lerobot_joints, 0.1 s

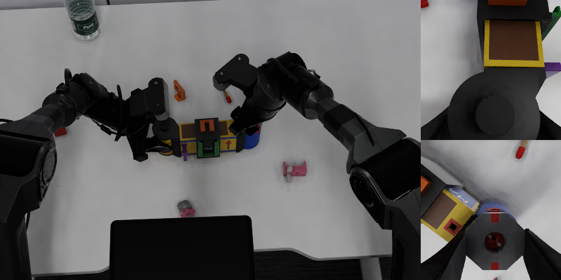R joints 30 113 -83 2 53 -15, 374 -88 94, 19 17 -97, 67 -74 0, 48. L joints -14 121 -73 -51 49 109, 370 79 41, 2 -61 -79, -100 -4 0, 49. Camera -193 17 1144, 45 -2 -89, -5 -100 0
{"right_j1.pos": 29.8, "right_j2.pos": 112.9, "right_j3.pos": -83.0, "right_j4.pos": 2.2, "right_j5.pos": 52.8, "right_j6.pos": -15.4, "right_grip.pos": 48, "left_j1.pos": -13.7, "left_j2.pos": 121.0, "left_j3.pos": -73.0, "left_j4.pos": -51.4, "left_j5.pos": 48.8, "left_j6.pos": 109.4, "left_grip.pos": 49}

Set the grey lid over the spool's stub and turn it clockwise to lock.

{"right_j1.pos": 29.9, "right_j2.pos": 113.7, "right_j3.pos": -82.4, "right_j4.pos": 1.9, "right_j5.pos": 51.9, "right_j6.pos": -15.3, "right_grip.pos": 36, "left_j1.pos": -13.7, "left_j2.pos": 121.0, "left_j3.pos": -73.0, "left_j4.pos": -51.4, "left_j5.pos": 48.8, "left_j6.pos": 109.4, "left_grip.pos": 37}
